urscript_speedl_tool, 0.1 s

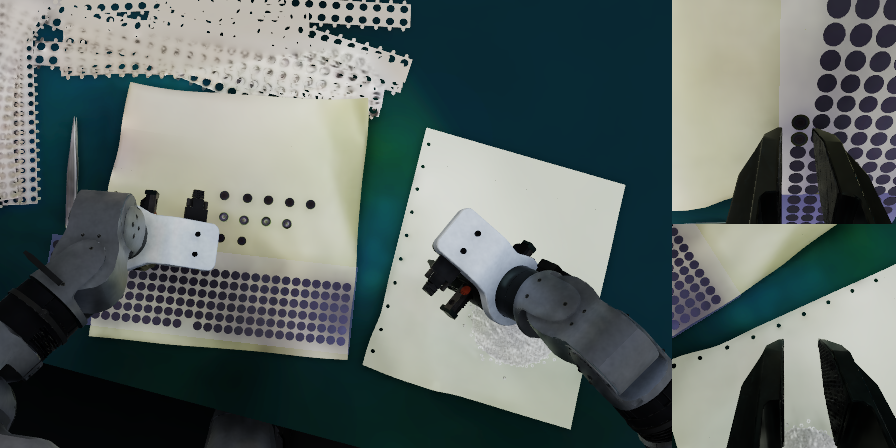R 108 778 103, -50 77 40, 64 1 77, 18. L -203 847 117, 0 100 -1, -9 -1 -100, 15. Camera 864, 0 98 17, 100 0 0

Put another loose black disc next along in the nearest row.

speedl(in_tool([0.000, 0.000, 0.000, 0.00, 0.00, 0.00]), a=5) # right
rq_move(197) # right
speedl(in_tool([-0.002, -0.003, 0.004, 0.00, 0.00, 0.00]), a=5) # left
rq_move(206) # left
